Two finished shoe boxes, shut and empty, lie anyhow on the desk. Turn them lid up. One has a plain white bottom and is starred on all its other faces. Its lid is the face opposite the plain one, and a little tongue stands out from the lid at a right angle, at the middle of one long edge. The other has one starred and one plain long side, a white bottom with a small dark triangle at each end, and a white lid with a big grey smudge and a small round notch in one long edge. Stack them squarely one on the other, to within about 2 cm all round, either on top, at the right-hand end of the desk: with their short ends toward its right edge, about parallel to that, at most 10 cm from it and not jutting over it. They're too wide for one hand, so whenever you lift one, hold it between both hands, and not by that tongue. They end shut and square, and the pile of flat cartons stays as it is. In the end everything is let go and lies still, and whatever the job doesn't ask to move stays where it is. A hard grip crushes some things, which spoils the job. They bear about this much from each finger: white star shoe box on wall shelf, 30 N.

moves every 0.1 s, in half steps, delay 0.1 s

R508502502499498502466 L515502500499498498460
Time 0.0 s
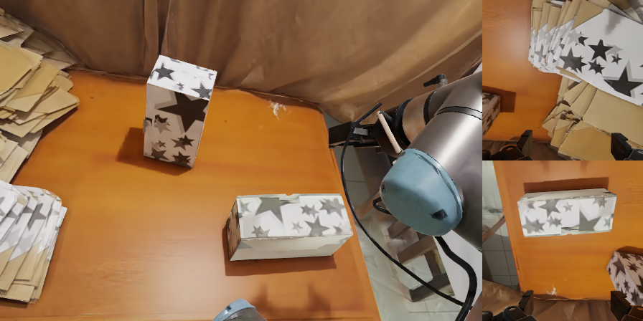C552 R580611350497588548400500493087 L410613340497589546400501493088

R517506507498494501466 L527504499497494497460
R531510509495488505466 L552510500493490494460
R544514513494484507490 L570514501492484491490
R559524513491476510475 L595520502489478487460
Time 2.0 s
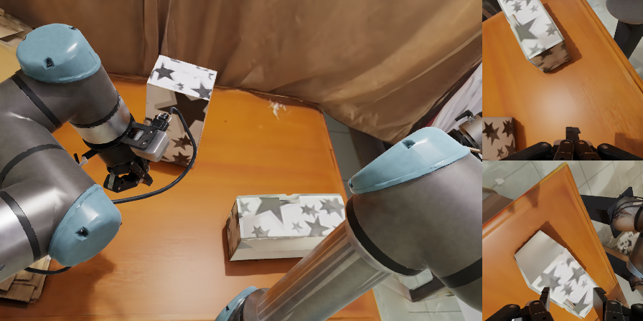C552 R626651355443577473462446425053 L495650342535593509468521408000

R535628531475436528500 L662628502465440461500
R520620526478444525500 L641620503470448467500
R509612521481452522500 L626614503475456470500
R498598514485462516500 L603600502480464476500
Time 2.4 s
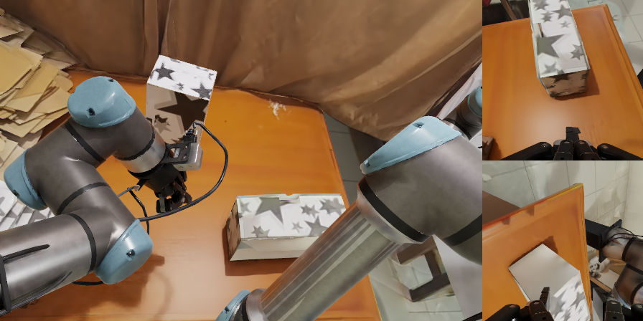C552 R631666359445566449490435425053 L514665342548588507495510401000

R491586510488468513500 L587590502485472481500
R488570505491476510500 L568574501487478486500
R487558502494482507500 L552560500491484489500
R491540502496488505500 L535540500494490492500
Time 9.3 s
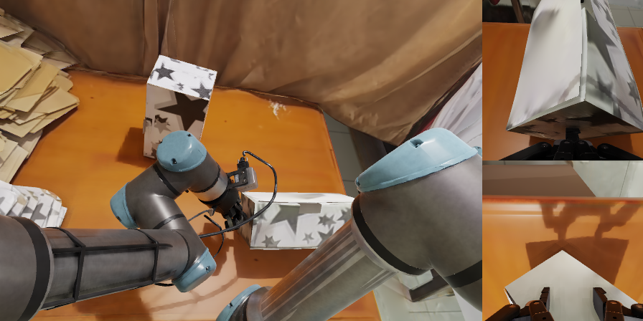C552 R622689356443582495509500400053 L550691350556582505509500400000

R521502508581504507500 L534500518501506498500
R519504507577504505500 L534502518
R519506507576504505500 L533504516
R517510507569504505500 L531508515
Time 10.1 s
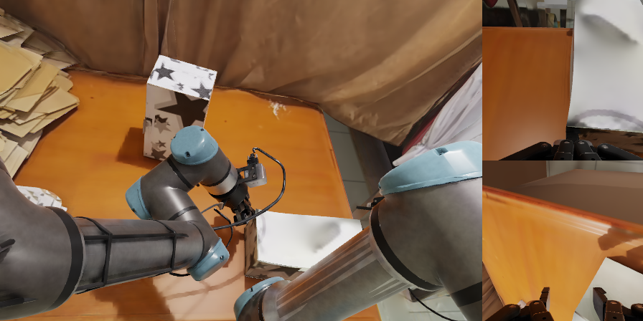C552 R627691358440567544505558418053 L555693354557582503506500400000

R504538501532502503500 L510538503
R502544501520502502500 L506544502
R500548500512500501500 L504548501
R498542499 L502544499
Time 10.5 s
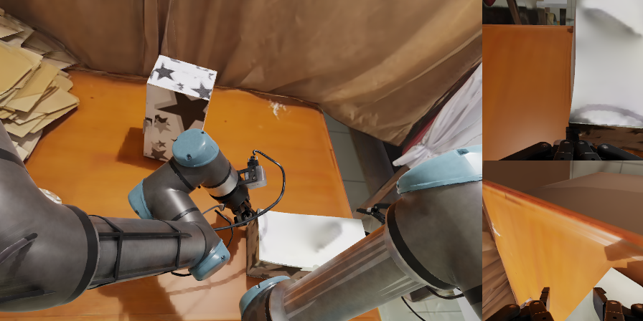C552 R628695358440559554504569428053 L556696355557582503506500400000

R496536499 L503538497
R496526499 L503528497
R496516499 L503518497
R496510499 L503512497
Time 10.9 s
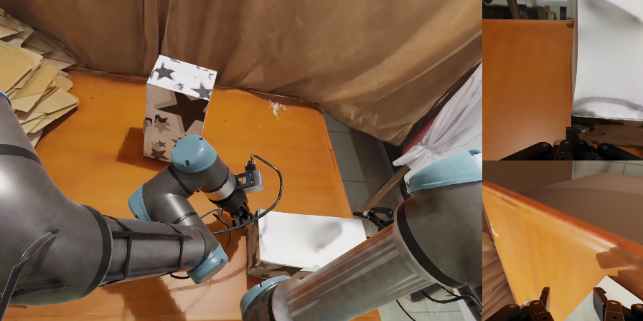C552 R628699358440558555504571430053 L556701355557582503506500400000

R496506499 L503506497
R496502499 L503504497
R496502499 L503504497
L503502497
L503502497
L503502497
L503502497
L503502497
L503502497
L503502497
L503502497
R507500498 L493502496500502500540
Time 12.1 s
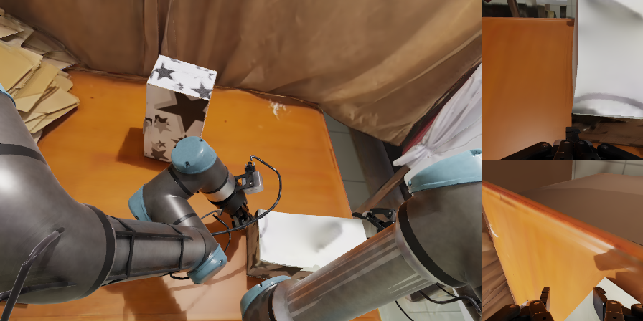C552 R628700358440558555504571430053 L556702355557582503506500400000

R517500499 L483502495500502500540
R533492495 L466492495502502501540
R548482493 L451480496502502501540
R556460487500502500500 L438454499506502500540
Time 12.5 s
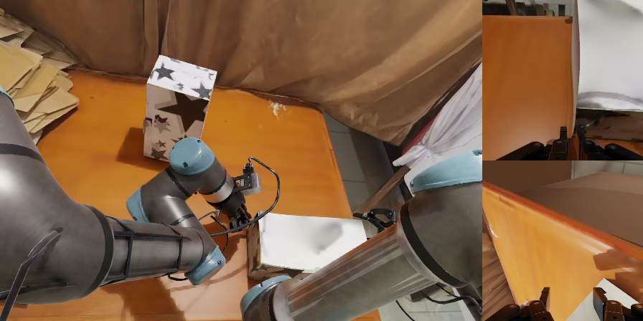C552 R629700358439558555504571430053 L555702354557582503505500400020

R555442480 L426434498510502501526
R543418479502504501500 L407414498515502500513
R531396480502506499500 L392400498519504499513
R496378491504508499500 L368390504525504499500
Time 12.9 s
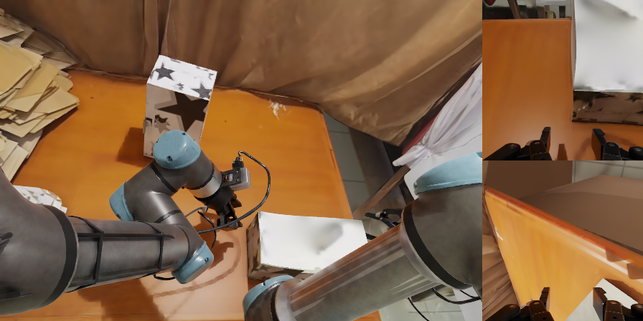C552 R635694356439557555503571430053 L546695354557582505504503400052

R468364501506510500500 L350382509532506499500
R424358518507510498500 L332384521537508500500
R391358531509512498500 L321386530542508499500
R356372546508512500500 L317396544544510500500
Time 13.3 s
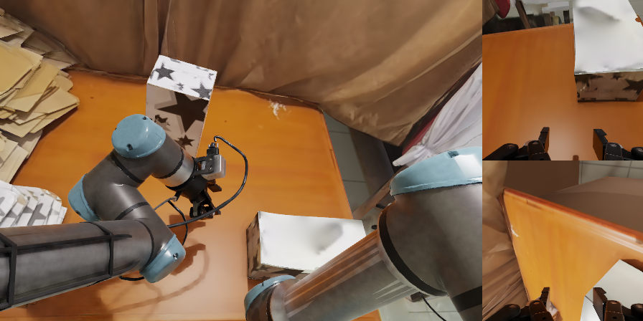C552 R632679356442557558501572431053 L529681355558581514502515401053

R332382556508512500500 L318406554544510500500
R315402564508510500500 L326420565544510500500
R306416569508510500500 L334430573542508499500
R300432574508510500500 L343440584542508499500
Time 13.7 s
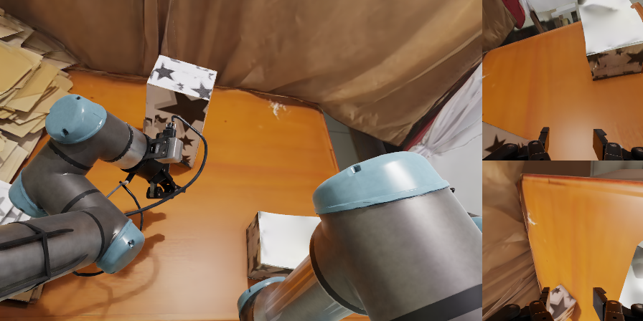C552 R614665363445555563498575433053 L508670361559577525498533406053

R295444577508510500500 L351448591542508499500
R292460580506510500500 L361458600539508501500
R291470584506510500500 L367464608539508501500
R290484586508508500500 L380476615537508500500
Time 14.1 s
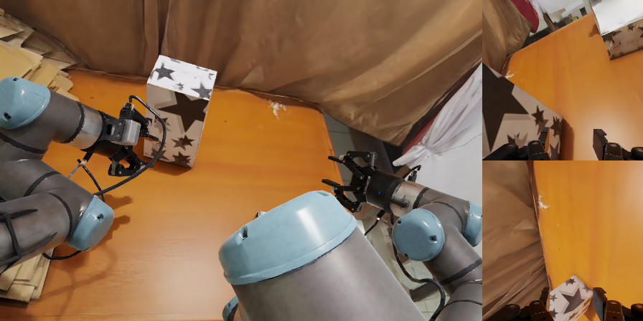C552 R590658372448553567496576435053 L490664372560572536495548413053

R290496588508508500500 L388484622535508500500
R299508586508508500500 L407494623534508499500
R305520586508506502500 L419504623529506500500
R323528583506506502500 L440512614525506499500
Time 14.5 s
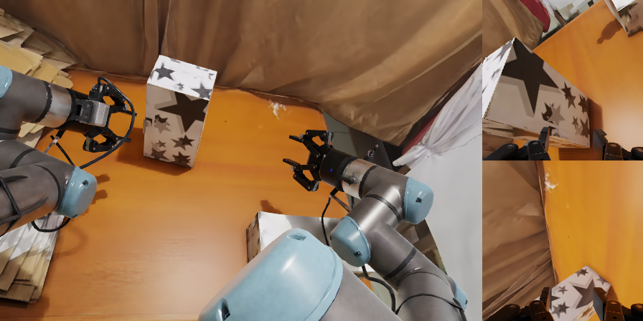C552 R567658383450552569494578437053 L477662386561566544492561421053

R336536578506506502500 L455518606523504500500
R364538569506506502500 L470522591519504499500
R387538559504504501500 L481524580515502500500
R415532549 L490524564513502499500
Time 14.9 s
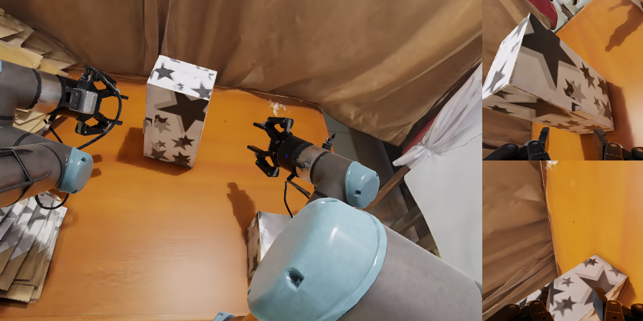C552 R547662392452551571492579439053 L471664399562561549490568427053

R435528540 L496520551508502500500
R457518527 L499514533506502500500
R474510518 L500508521
R487504511 L501504513
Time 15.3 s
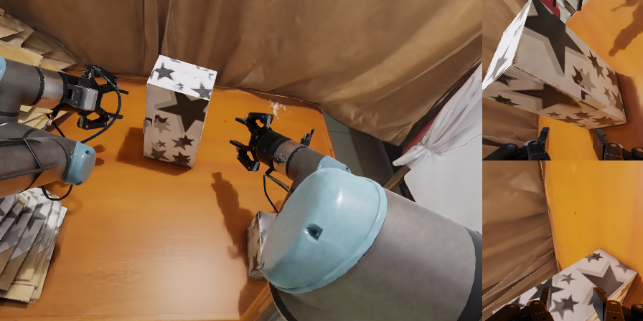C552 R538666397452550572492579439053 L470666405563559551490571430053

R494500507 L500502506
R497498503 L499500504
hold
hold
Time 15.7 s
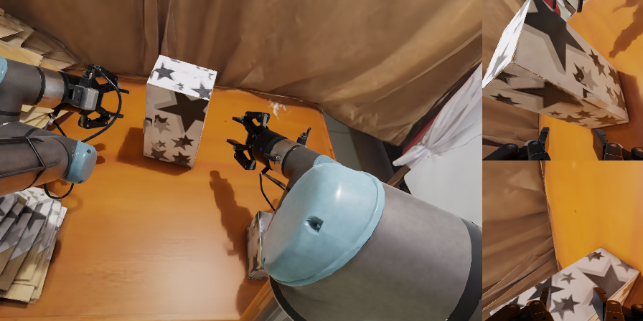C552 R537666398452550572492579440053 L470667406563559551489571431053

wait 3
R494510507502502501500 L506508508
R487518515 L511518513
R476530524 L518528524
R468540532 L524538532
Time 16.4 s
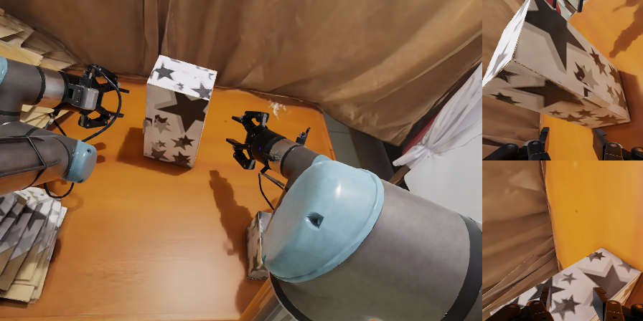C552 R537667399453550573491580440053 L470667407563559551490571431053

R460546538 L531544536
R454552543500502500500 L534548541
R453550543 L537548540
R451550542 L540546536502502501500
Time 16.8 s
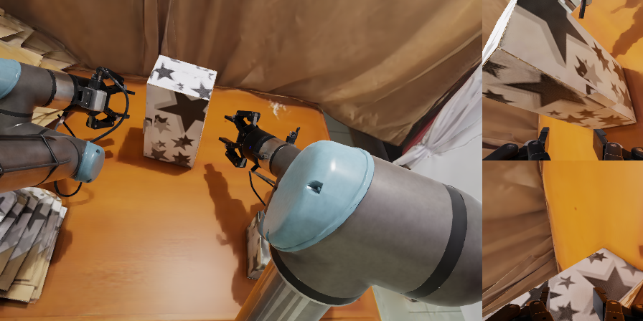C552 R532672403453549573491580440053 L474672411563559551490571431053

R452542536 L541540530
R452536530 L542534522
R454526522 L542524514
R458518517 L540516507
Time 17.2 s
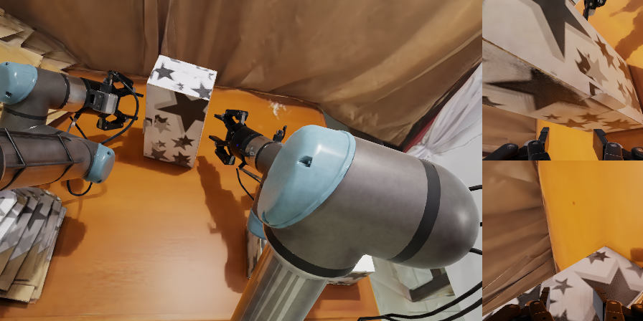C552 R527677408453549573491580441053 L478677415563558551489572431053

R463512512 L534510504
R471508508 L529506500
R480504505 L521504500
R487504502 L515502500
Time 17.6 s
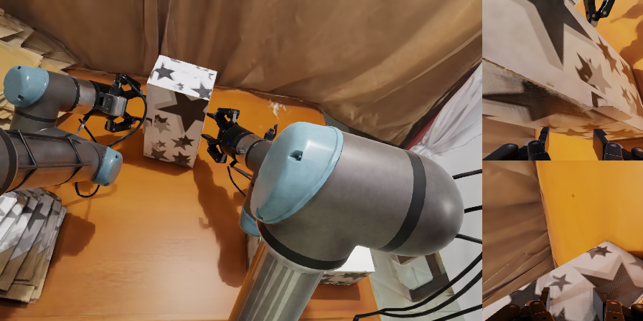C552 R522678409453549573491580441053 L482679416563558551489572431053

R491496502 L509496498
R494490500 L507490498
R494482498500502500500 L507480498
R493474496 L507472496
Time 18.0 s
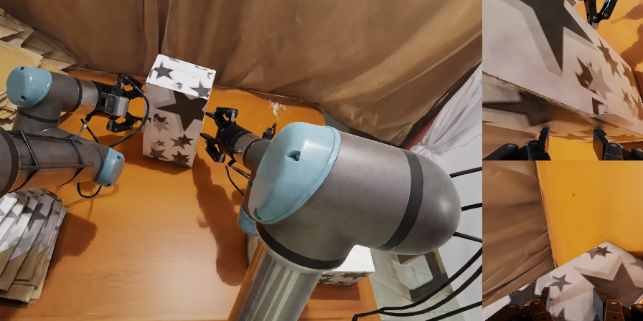C552 R522678410454549574490580440053 L483678416563559551489572431053

R493472496498502501500 L507470496496502499500
R491474493495502503500 L505474495494504500500
R491482493 L505480495494504500500
R491488493 L505486495494504500500
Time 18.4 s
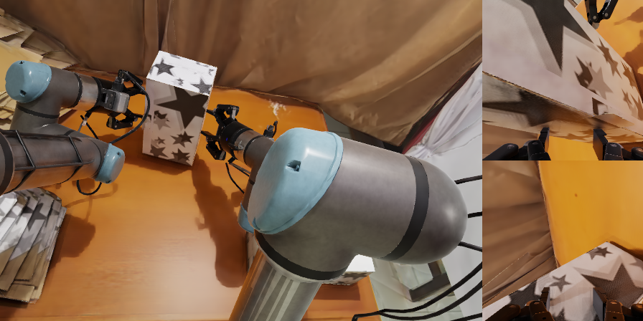C552 R522675410455550574489579440053 L483676416563559551489571431053

R491492495 L505490495
R493496496 L505494495
R492496498 L505496495
R492498498 L505496495
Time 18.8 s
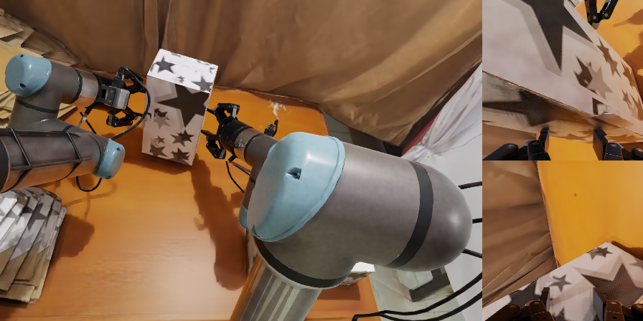C552 R522674409455551574489578439053 L483675416563561549488570429053

R492498498 L505496495
R492498498 L505496495
R492498498 L505496495
R492498498 L505496495
R492498498 L505496495
R492498498 L505496495
R492498498 L505496495
R491494493496500501500 L504492495498502499500
R493492490494500500500 L504490493494504498500
R490488483487504502500 L503486490489506501500
R490484478484506504500 L503482488483510501500
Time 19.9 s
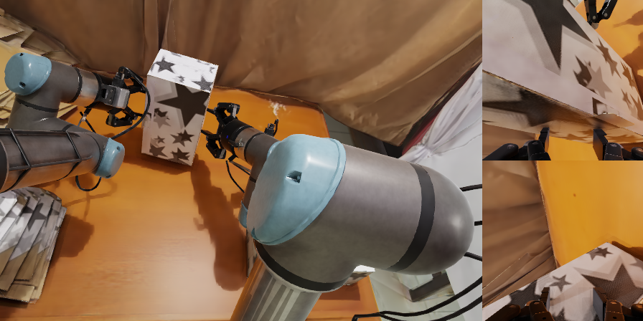C552 R522674409456552573488578438053 L483674415563561548488569429053

R488482470478510504500 L502478484478514504500
R488482461473512507500 L502476480474516505500
R485482452467516507500 L503476476467520505500
R482480445462520508500 L502476471462522508500
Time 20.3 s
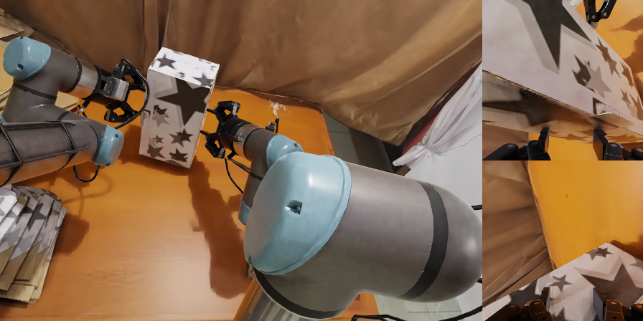C552 R521672406458557570484572432053 L483673414563566540483562424053

R481482434457524511500 L501476467457526511500
R479482427453528512500 L502476463455528512500
R477482421450532515500 L502476457450532515500
R475484414445536518500 L503476453445534518500
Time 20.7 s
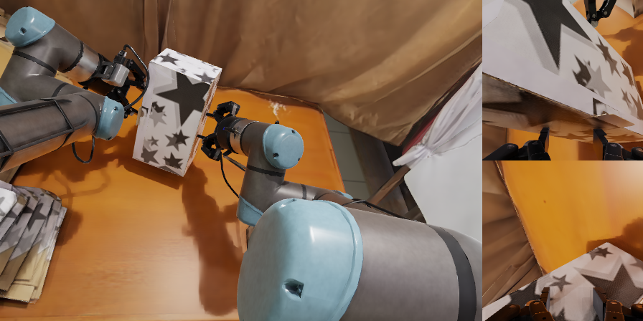C552 R520670399462567564474559423053 L482671411563574522473548416053

R472486407440540520500 L504478449442538523500
R470488402437542524500 L505482445438540526500
R469490398437542526500 L506486441437542530500
R469492398435544529500 L507490440439542532500
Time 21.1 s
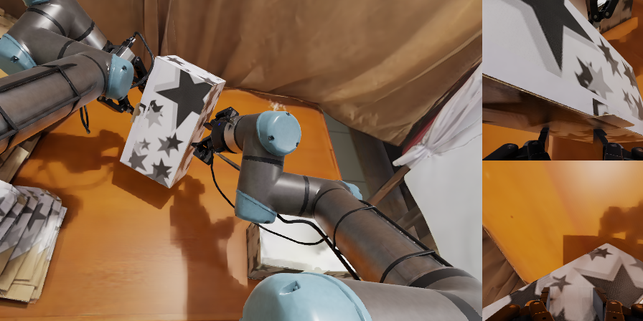C552 R517668389466578552457536417053 L482669406557582495457524413053

R467496397437542532500 L509496438440544537500
R466502399436542534500 L509500438439544539500
R464508400439542539500 L510508436440542543500
R464516400438542541500 L512516437441542546500
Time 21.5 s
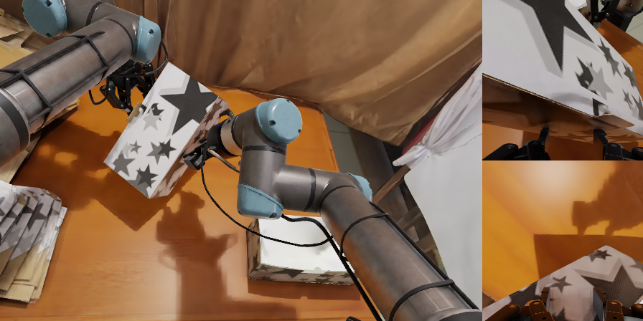C552 R514669376464586536440508420053 L482669400540585465441495420053

R465524405441540546500 L512526437445542549500
R464534407443540548500 L514534437446540551500
R466546415448536550500 L513546439450538552500
R468554422452534551500 L514554444452536551500
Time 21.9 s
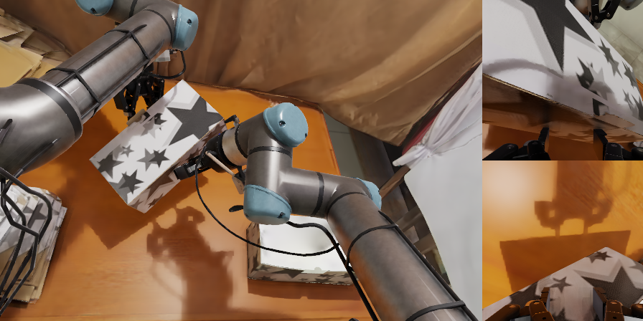C552 R510672365453586521429478434053 L483672394516580441432466435053

R471568434457528550500 L512570449457530550500
R476580445461524549500 L513580456459526549500
R481590463470518541500 L510590465468518541500
R488596478476512533500 L509596476475512530500
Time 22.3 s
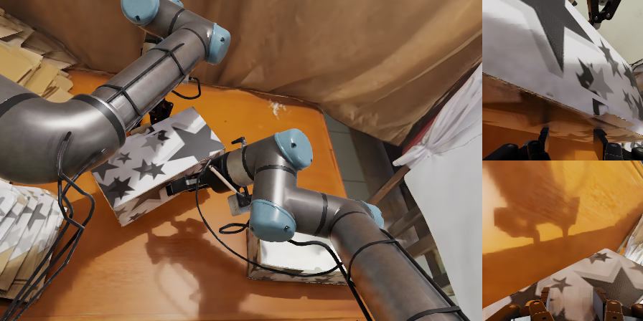C552 R507680356439578512429452449053 L484680388491568428435441452053

R493592490486508521500 L507594483484506520500
R495586496492504512500 L508590488490502512500
R498574499498502508500 L507578490494502507500
R498564501 L507568491
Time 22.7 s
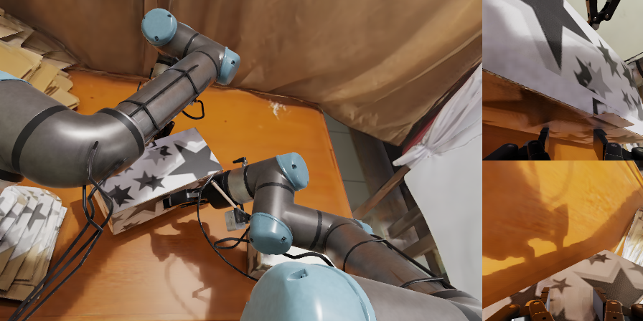C552 R506691353431572509432441457053 L484691387482562423439432460053

R497550503 L507554491
R499538504 L506542493
R498524506 L506528493
R498512506 L506518493
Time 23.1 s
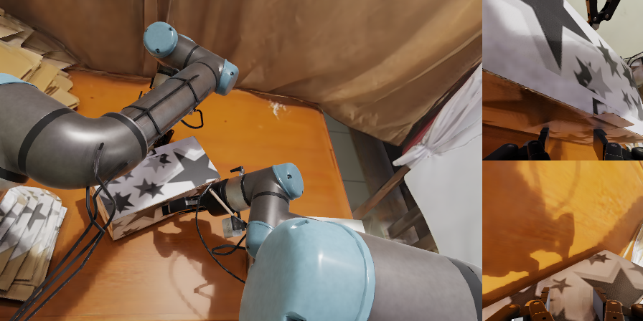C552 R506698353431571509433440457053 L484698386481561423440431460053

R498506506 L504510493
R499500504 L504506493
R499498504 L504502493
R499498504 L506502493
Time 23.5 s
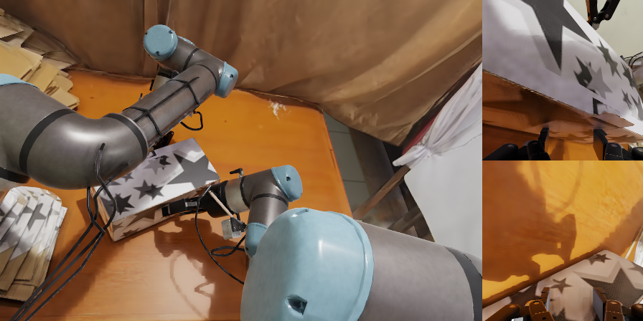C552 R506699353430571509433440457053 L484699386480561423440431460054

R497498503 L506502493
R497498503 L506502493
R499498504 L506502493
R499498504 L506502493
R499498504 L506502493
R499498504 L506502493
R499498504 L506502493
R504498495 L499502502
R510498486 L493502510
R521490477500502500500 L488492526500496500500
R532482468496504499500 L484484541502494499500
R549460468488510497500 L480458557511486499500
R562440472481516495500 L480438563517478499500
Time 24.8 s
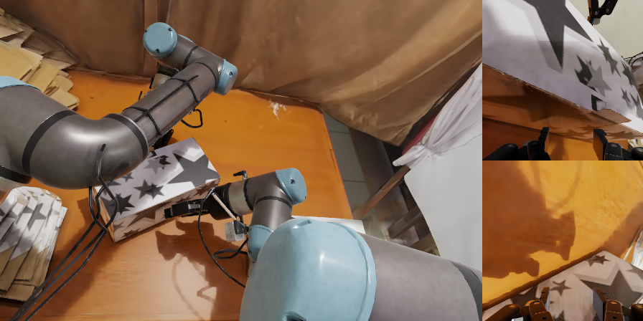C552 R508698351430571509433440457053 L484698389481561423440431460053

R575424486469526491500 L478418554528466498500
R583412501462534489500 L476404541537456496500
R583412522452542486500 L469398514545444494500
R581414538444548484500 L462396489552436492500
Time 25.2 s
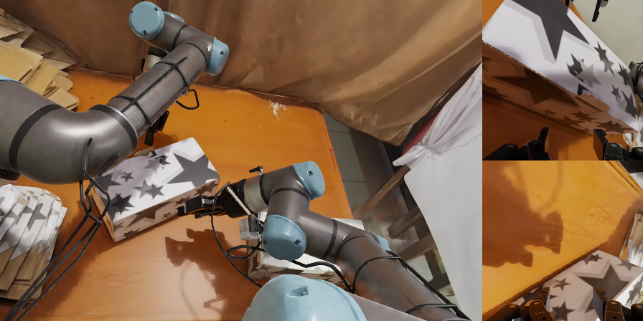C552 R516690350433574508427438471053 L481690395491569428445436446053

R573424556438552482500 L456406458557430491500
R568434569435556481500 L450416434560426492500
R560448582433558481500 L447430410562424493500
R553458590433558479500 L443442394562424493500
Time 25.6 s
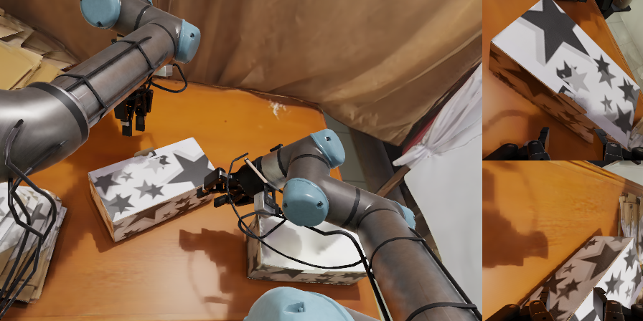C552 R526680356440580502420440502053 L477679393511584446463453420053

R545470598433558479500 L443456380563424491500
R539478603433558479500 L441468371563424491500
R533490605433558479500 L441482365565424491500
R528500608433558481500 L440494360565424491500
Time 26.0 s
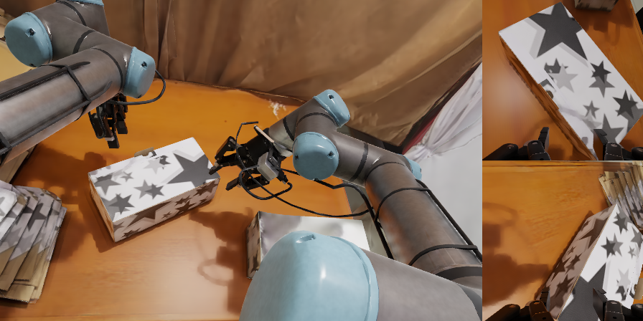C552 R532676367446584493420452537053 L471673380526594476490478403053

R520512605435556481500 L444510361563426491500
R515522602437554482500 L447522366559428490500
R507532591442550484500 L453536379555436491500
R502540582449546483500 L458546390548440491500
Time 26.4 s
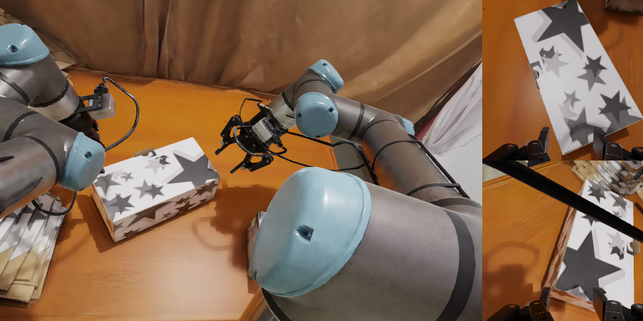C552 R534676380450585482430472565053 L464673364531595510520504402053

R495548567456538485500 L466554409541450493500
R492554556462534489500 L471560425537456494500
R490552543469526491500 L479558444528466496500
R489550532475520493500 L483554458522474496500
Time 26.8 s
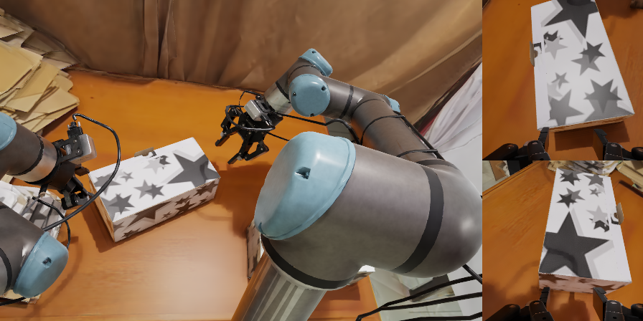C552 R534681388451583474441490580053 L460679352528590534541521411053

R492536521485512496500 L489540474515482498500
R495524511490508497500 L492526483509490498500
R496514505494504498500 L494514490504494499500
R498508501 L495506495
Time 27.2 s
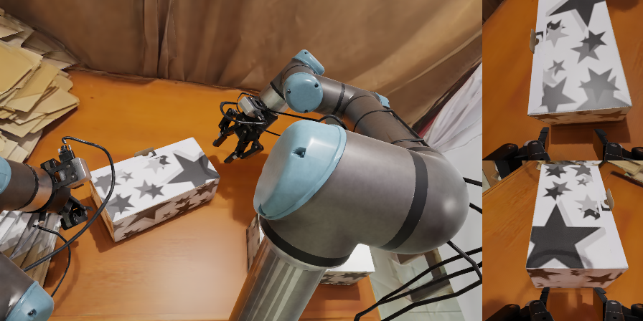C552 R533686391451582471446498584053 L459684348526587543549526417053

R498506501 L497504497
R498504499
hold
hold
